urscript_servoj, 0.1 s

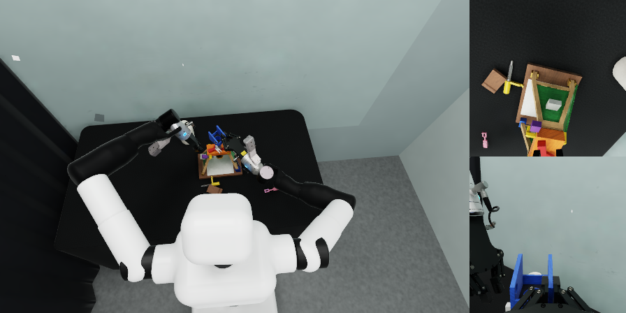R joints 55 43 -85 -94 56 -27 -16, 545 -10 267, 74 65 17, 65 -76 2, 6. L joints -112 30 123 -78 105 -41 40, 520 102 213, 13 -33 -94, 93 37 -1, 22. Camera -132 -21 1238, 50 -3 -87, -6 -100 0
servoj([0.9521, 0.7435, -1.4790, -1.6442, 0.9815, -0.4695, -0.2877]) # right
rq_move(234) # right
servoj([-1.9616, 0.5165, 2.1547, -1.3625, 1.8327, -0.7073, 0.6938]) # left
rq_move(178) # left

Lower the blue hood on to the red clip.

servoj([0.9390, 0.7260, -1.4854, -1.6136, 0.9721, -0.4919, -0.2793]) # right
rq_move(255) # right
rq_move(179) # left
